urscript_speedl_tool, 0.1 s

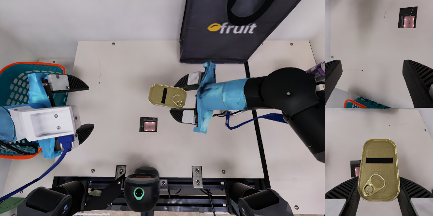R 38 388 136, -60 76 23, 18 -15 97, 53. L -198 355 103, 34 85 41, 4 42 -91, 87. Camera 731, -1 96 28, 100 1 0

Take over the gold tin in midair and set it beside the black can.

speedl(in_tool([-0.080, 0.078, -0.091, -0.32, -0.08, 0.22]), a=5) # right
rq_move(222) # right
speedl(in_tool([0.000, 0.000, 0.000, 0.00, 0.00, 0.00]), a=5) # left
rq_move(22) # left
